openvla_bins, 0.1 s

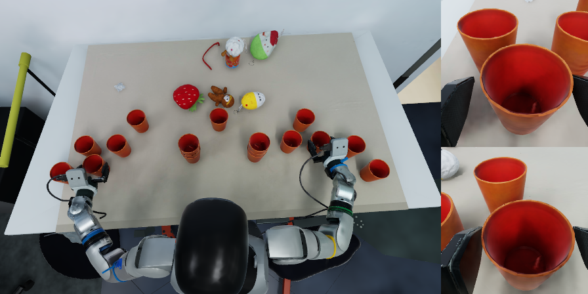R 354 -22 876, -15 -73 67, 99 -14 6, 81. L -431 65 844, -11 -73 67, 99 -11 3, 81. Camera 872, 0 -38 -93

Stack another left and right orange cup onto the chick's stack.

128 128 128 128 129 128 172 128 128 128 128 129 128 175
